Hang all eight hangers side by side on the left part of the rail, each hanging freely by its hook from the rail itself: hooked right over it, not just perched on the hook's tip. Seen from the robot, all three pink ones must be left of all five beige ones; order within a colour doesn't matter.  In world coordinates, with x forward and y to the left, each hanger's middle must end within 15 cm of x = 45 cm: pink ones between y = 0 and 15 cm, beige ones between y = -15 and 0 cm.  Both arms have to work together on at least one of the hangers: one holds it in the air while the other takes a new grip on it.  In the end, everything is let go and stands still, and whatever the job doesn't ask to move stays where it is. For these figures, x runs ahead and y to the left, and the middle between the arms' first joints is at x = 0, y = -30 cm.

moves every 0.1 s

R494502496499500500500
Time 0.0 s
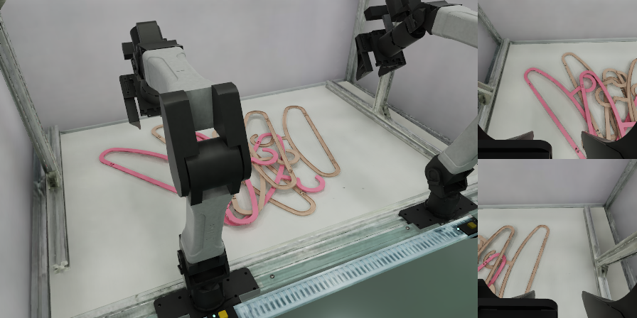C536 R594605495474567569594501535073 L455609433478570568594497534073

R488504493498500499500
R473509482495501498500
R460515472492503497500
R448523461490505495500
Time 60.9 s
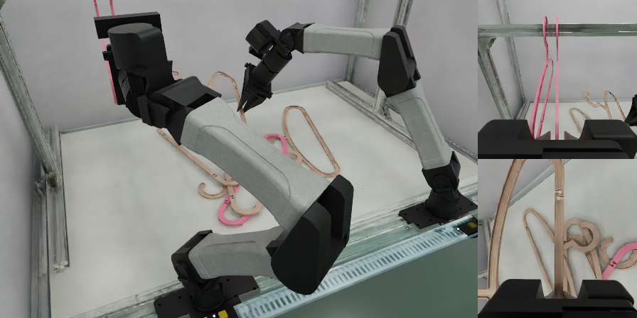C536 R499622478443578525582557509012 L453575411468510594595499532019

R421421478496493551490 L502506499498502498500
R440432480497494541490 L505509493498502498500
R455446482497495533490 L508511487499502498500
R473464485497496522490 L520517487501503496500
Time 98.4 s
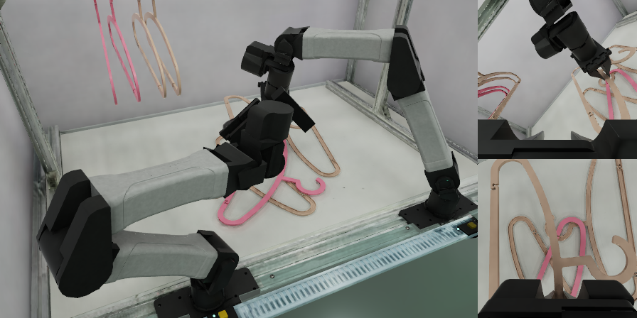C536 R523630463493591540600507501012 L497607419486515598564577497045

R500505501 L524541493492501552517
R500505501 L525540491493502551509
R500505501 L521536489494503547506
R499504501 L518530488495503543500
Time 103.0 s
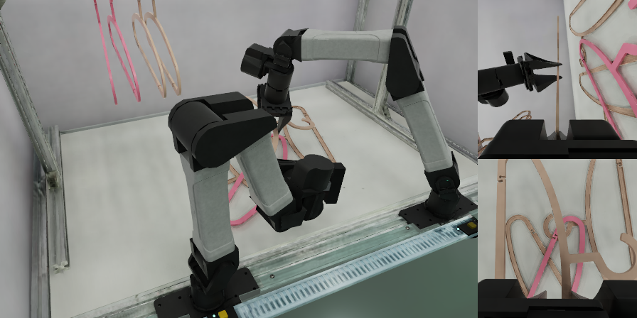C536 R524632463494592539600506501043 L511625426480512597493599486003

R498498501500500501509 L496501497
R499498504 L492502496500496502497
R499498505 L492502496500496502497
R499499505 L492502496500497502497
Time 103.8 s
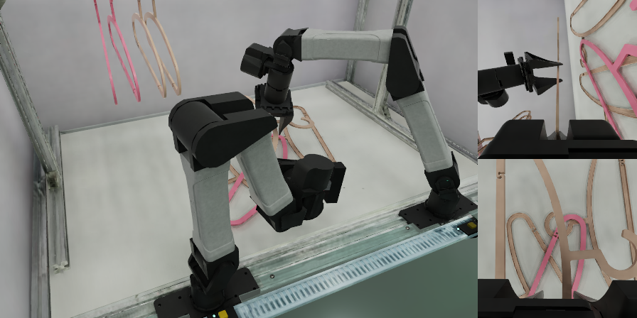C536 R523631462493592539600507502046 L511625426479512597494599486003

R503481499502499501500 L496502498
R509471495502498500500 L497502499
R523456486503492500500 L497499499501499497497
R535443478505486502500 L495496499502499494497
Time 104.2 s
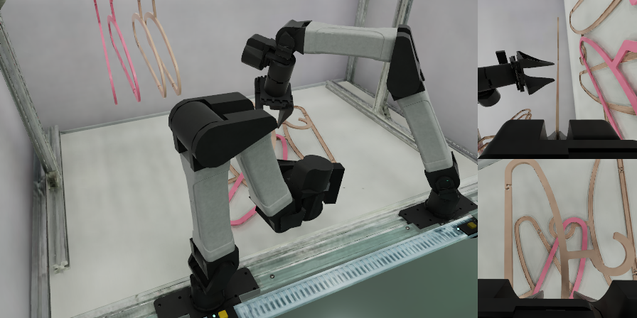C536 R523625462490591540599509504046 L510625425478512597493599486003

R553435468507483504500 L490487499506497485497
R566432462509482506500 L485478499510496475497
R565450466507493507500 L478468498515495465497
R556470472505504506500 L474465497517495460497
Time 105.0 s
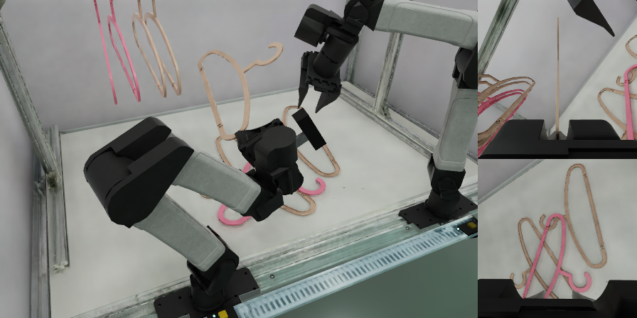C536 R542607447483587546596524489040 L497607422473496596559579519003

R494570498496542494495 L481466492523510460497
R492579492495535492500 L483467492524511461497
R485575481493522491493 L484469493524511463497
R475566475490512492495 L486471494524510465497
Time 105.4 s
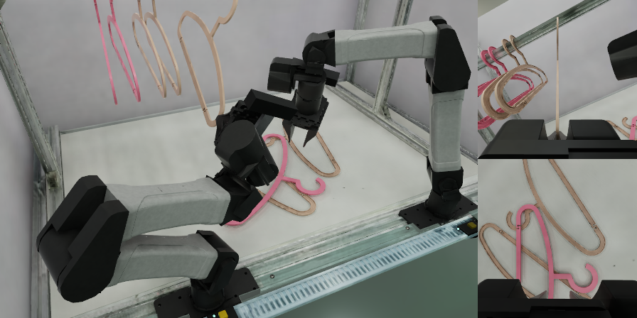C536 R537631443508591541591511459032 L489596418472481594587537533003

R466548472488505494500 L487474499521509469497
R459531471487501497500 L488476502518509473497
R464511479490500500500 L492482509513508482497
R479501484493500499500 L497483513509509488497
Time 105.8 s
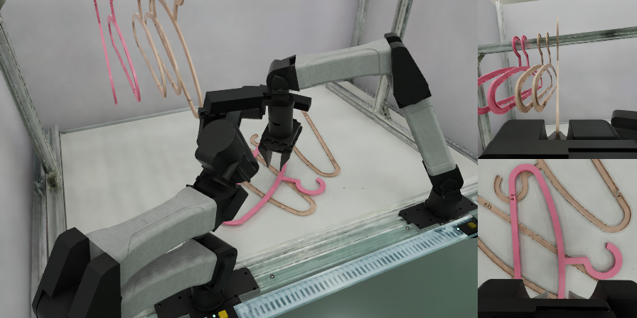C536 R523642436510594531590505458031 L482591418465473590592507538003

R499499489495500497500 L504485514506510493497
R508501493497501495500 L507487512505510496497
R511503494498501495500 L510488508504510498497
R509503496499501495500 L510487505504508498497
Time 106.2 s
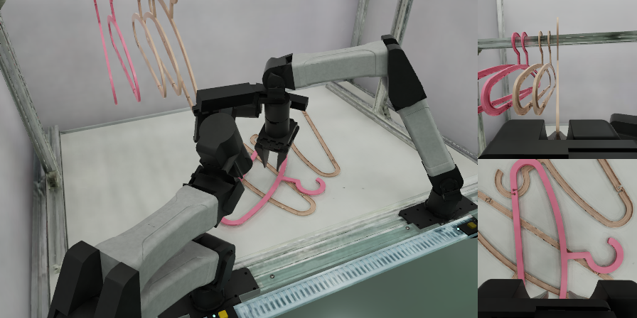C536 R522641435510595529590503457031 L481591421467473590593503536003

R508503496499500496500 L509486503503507499497
R507503496499500497500 L507485502504505499497
R505503497 L506485501504505499497
R504503498 L505484501504504499497
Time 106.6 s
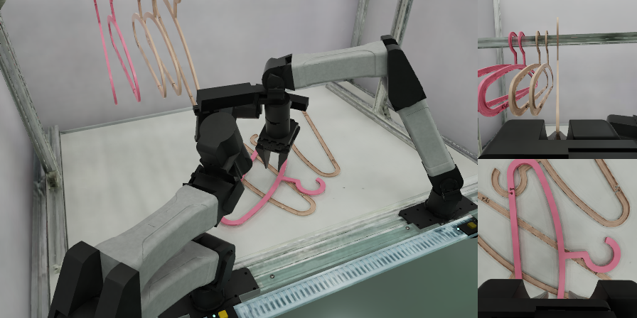C536 R523641434512595529590502457031 L482591422469473591594503533003

R504503499 L505487501503504499497
R503502499 L503491500502502499497
R503502500 L501498500
R503502500
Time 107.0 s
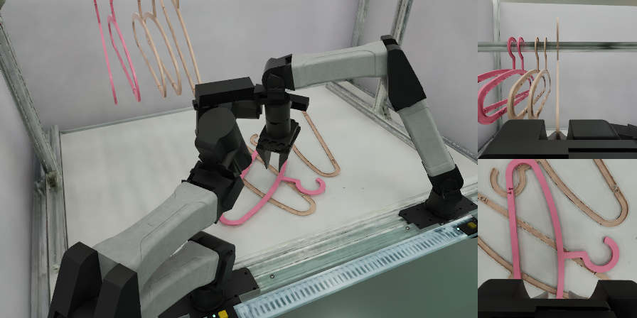C536 R523641434512595528590501457031 L483587422471470591595500530003

R502502500
R502502500
hold
hold
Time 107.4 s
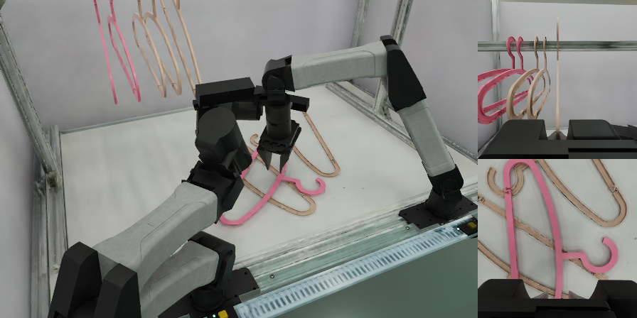C536 R524642434514595528590500457031 L483587422472470591595501530003

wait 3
R499502501 L498501501
R500504502 L496502501
R502511504 L493503504499499500497
R501516506 L491504506498499500497
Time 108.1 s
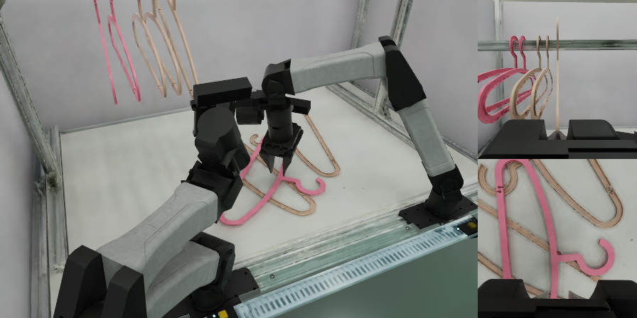C536 R527645433518594528590496457031 L481588422469471591595501532003

R498519509500500503505 L491504508
R493518511501500506505 L492503510499501500497
R490515512501499507500 L495501512
R489513512501499507500 L498501514
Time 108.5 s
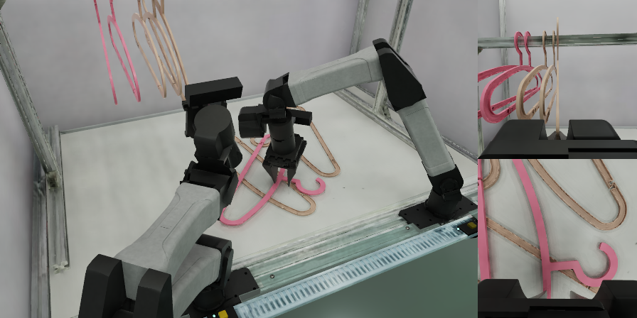C536 R530653434520594527590493457036 L476589424466472590593501536003

R487509512501499508500 L500500516500503500497
R487508510501499507500 L501499516500503499497
R488507510501499507500 L500496516502503499497
R488510510501499506500 L499494515503503499497
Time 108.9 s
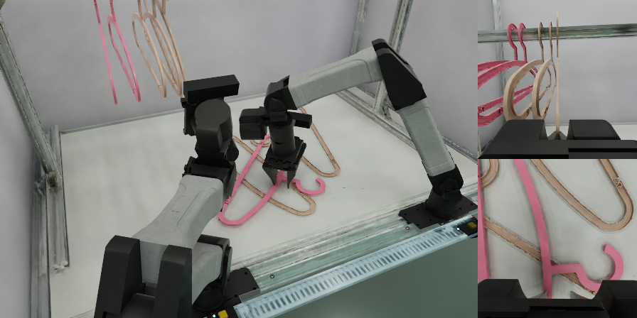C536 R529655434519594527590494457036 L475592429467475591594503535003

R488510510501500506500 L498493516504503499497
R488511510501500506500 L498492517504503499497
R488511510501500506500 L498491517504502499497
R488511510501500505500 L498491515504502500497
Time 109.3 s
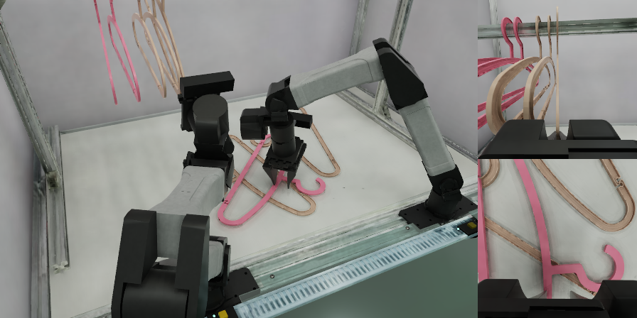C536 R529655434518595527590495458036 L473592434467476591594502534003

R488511510501500505500 L499490511504502500497
R488510510501500505500 L499490508505502500497
R489511510501500505500 L501490505504502500497
R488511510501500505500 L501492503504501500497
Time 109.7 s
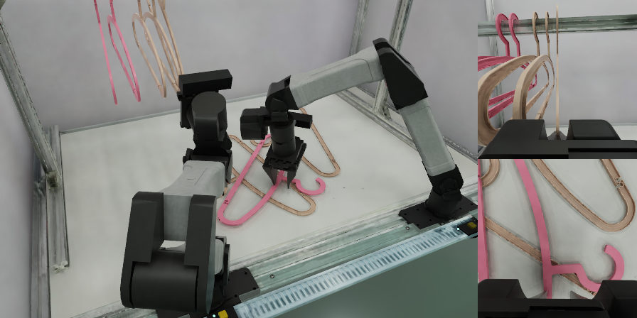C536 R529655434518595527590495458036 L473593437468476592594503533003

R488511510501500505500 L501492501503501500497
R489511510501500505500 L501492501503501499497
R489511510501500505500 L501492501503501499497
R488511510501500505500 L500492501503500500497
R488511510501500505500 L500493501503500500497
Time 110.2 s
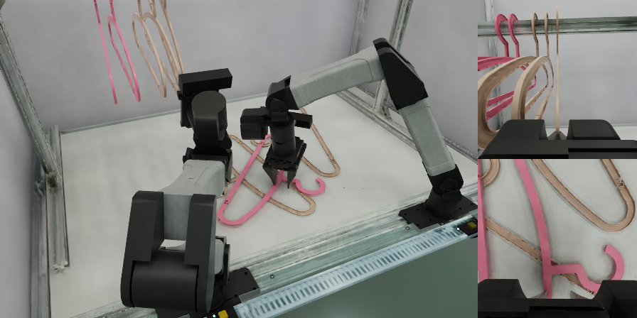C536 R529655434518595527591495458036 L473592437469476592594502533003

R488510510501500505500 L500494500
R488511510501500505500 L500494499
R488510510501500505500 L500494499
R488511510501500505500 L500496499
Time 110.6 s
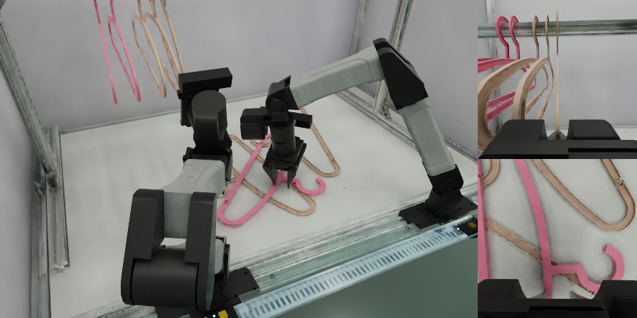C536 R529655434518595527591495458036 L473591437469474591595501533003

R488511510501500505500 L500497499
R489511510501500505500 L500499500
R489511510501501505500
R489508510501501505500 L499500500
R489505510501501505500 L499502500
R488499510501501505500 L499504502
R488493510501501505500 L498506503
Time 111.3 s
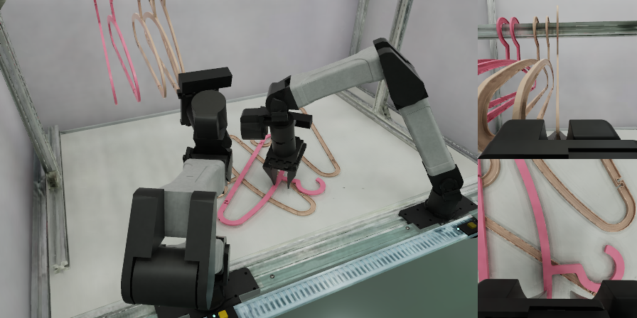C536 R529655434518595527591495458036 L473591437469474591594501533003

R487490511501501505500 L497506506
R487487512502501505500 L496507507499501500497
R487488511502501504500 L497504504497502499497
R488490510501501504500 L500500501495502498497
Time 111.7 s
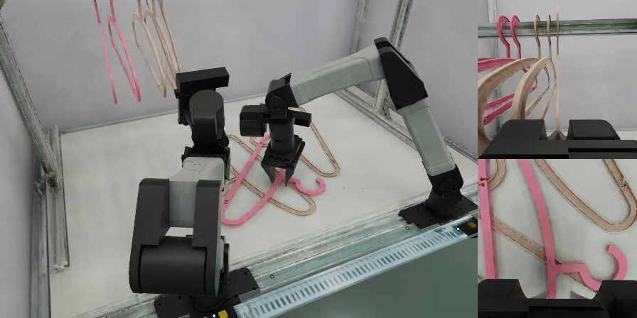C536 R528653435516595528591497458036 L471591439468473591594502534003

R491494509501501503500 L504495495492503497497
R494499508 L506494489489503496497
R495502508 L507490484488503495497
R495505508 L508488482487503495497
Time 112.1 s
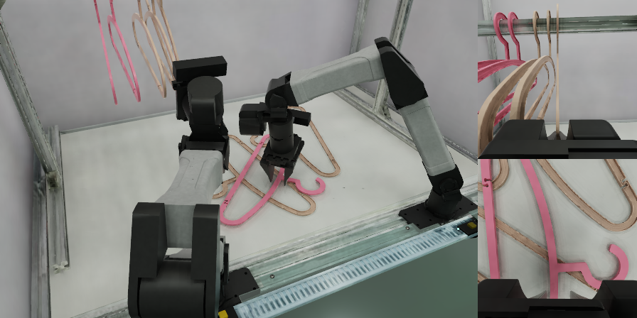C536 R527653435515595528591498458036 L472589436468482593595502532003

R496509508 L508487481487502494497
R496512508 L508485481488502495497
R495514508 L508485482488501495497
R494514508 L508485482488501495497
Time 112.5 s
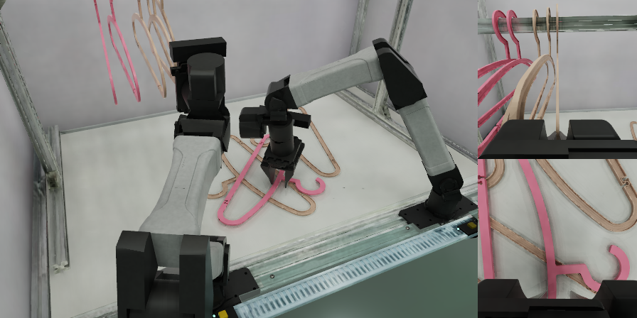C536 R528655435516595528590497458036 L474584429469497595595501531003

R493511508 L508486482489500495497
R493509508501501503500 L507486482490500495497
R493506508501501503500 L506489484490499496497
R493505508501501503500 L505493486490499496497
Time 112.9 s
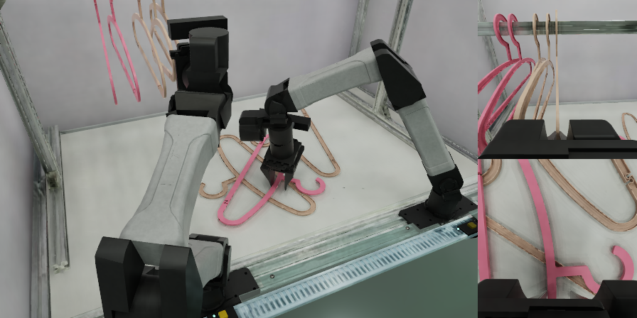C536 R528657435516595528590497458036 L476578424471506595596500529003

R493504508 L504497489491499497497
R494504508 L502501491492499497497
R494504508 L501505494493499498514
R495503507 L501508496494499499507
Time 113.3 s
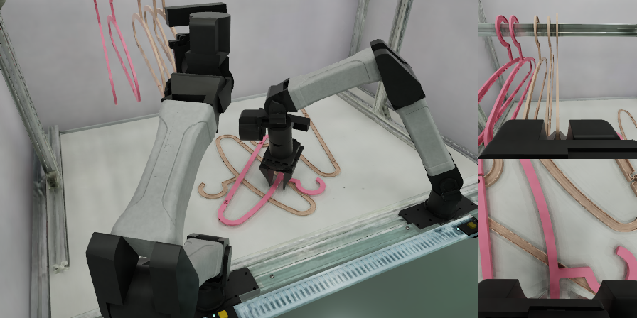C536 R527657436515595528590499457036 L478574421471511595596498529009

R497503505 L501510498495499500514
R497502504 L501514498494499500500
R497502504 L499516498493498501507
R497502504 L499516498493498501500
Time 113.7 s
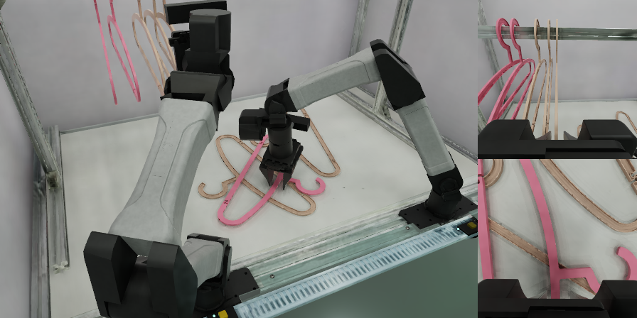C536 R527657436515595527590499457036 L478573421472511595596497529018

R497502504 L499516498494498501500
R497502504 L499513498495499501500
R497502504 L500511494496499501500
R497502504 L502510491497500500500
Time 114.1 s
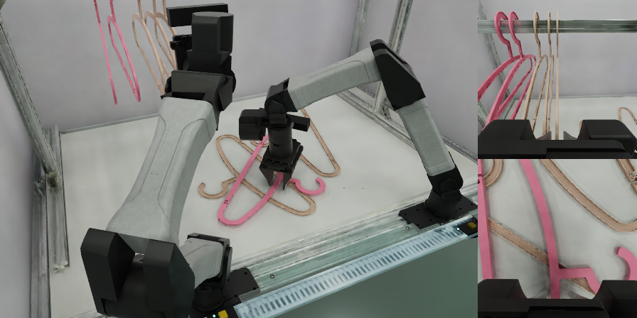C536 R527657436515595527590499457036 L478575420471515594595499530018

R497502504 L505510485
R497502504 L506510479
R497502504 L504509479
R497502504 L499509482500497501500
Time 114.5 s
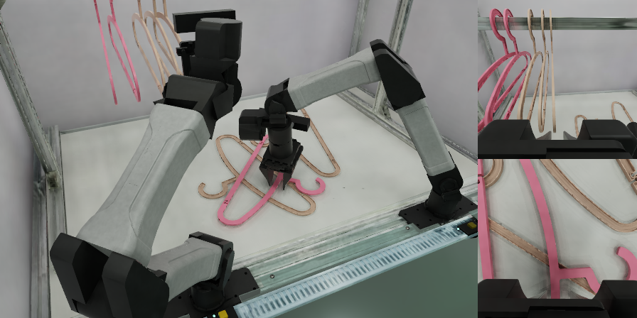C536 R527657436515595527590499457036 L482576415474515596596498526018

R497502504 L494509489499495501500
R497502504 L495510495498496501500
R497502504 L496509498498497501500
R497502503 L498507499
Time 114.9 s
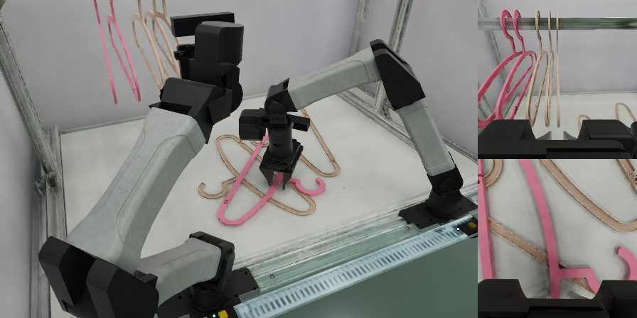C536 R527657436515595527590499457036 L481577413471515595595498530018

R497502504 L499507500
R497502504 L500507500
R497502504 L500505500
R497502504
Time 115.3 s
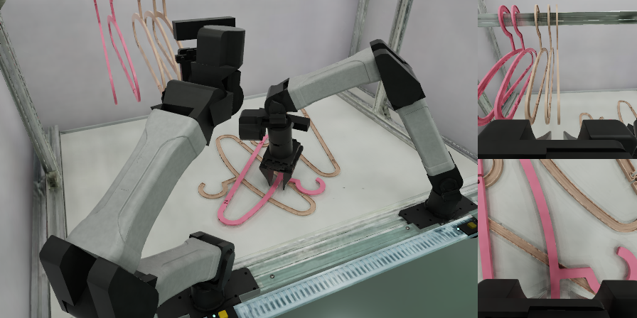C536 R527657436515595527590499457036 L481579413470516594595500530018

R497502503
R497502503
R497502504
R497502503
R497502504
R497502504 L501499501
R497502504 L502499501
R497502504 L502499501
R497502503
R497502504 L502501501500502503500
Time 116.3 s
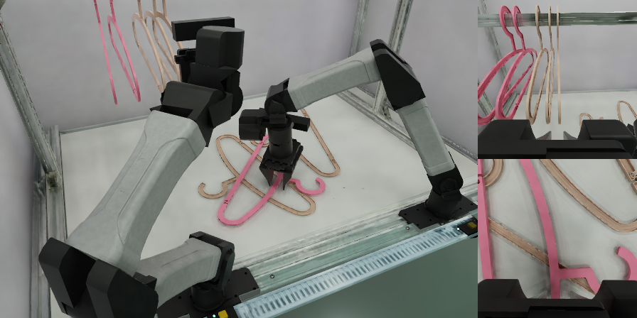C536 R527657436515595527590499457036 L480579412470516594595499530018

R497502504 L504502502499503506500
R497502504501500501464 L509507504497506515500
R497502504501500501464 L512508505496509522500
R500499502501500500477 L514512506495511532500
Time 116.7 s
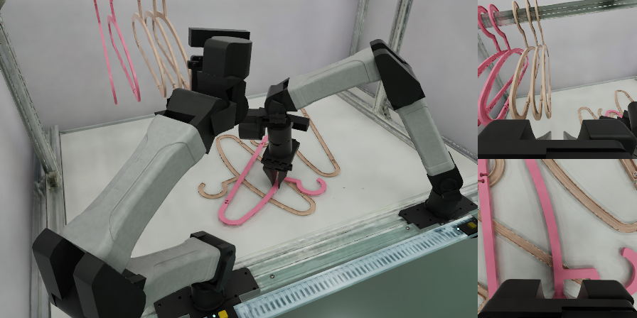C536 R526657437514595527590499457012 L484584413477517596597514520018

R500499502501500500488 L513512505495512538500
R500499502501500500488 L515511505496512542506
R500499502501500500488 L515510504497512544506
R500494502 L515509503498512545513
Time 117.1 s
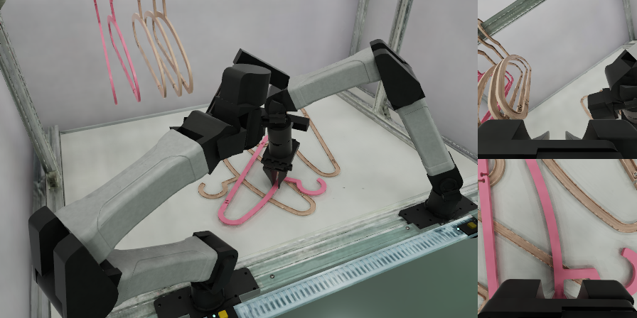C536 R526657437514595527590499457012 L490592415487518598587548503024

R500489502 L514509501499512545508
R500474502 L514509500500512545514
R500459502 L515509499501512545508
R502443509499498501490 L516510499502513546515
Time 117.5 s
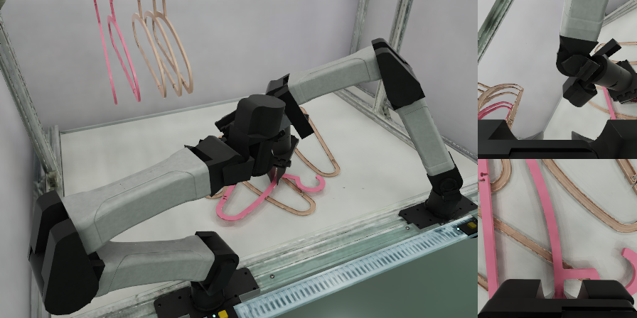C536 R524653438512595528590501456012 L495600415498518598551585485044

R507434515498497502490 L517511498503513545508
R517431530495492506490 L519511498504513545512
R524428541494488510490 L520511497504513545506
R525425542495484516490 L519508497505511541505
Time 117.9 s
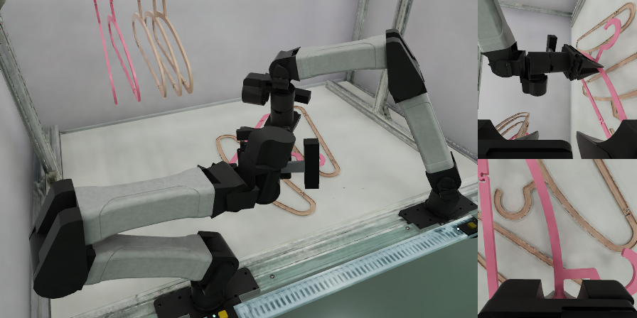C536 R526642448508597525591503458012 L500607414506519598510598480058

R521423538497481521490 L517506498506509537500
R512434518499481520490 L512502499505506528500
R504449504500482518490 L508500499504504521500
R499467491500485512490 L504495500504502512500
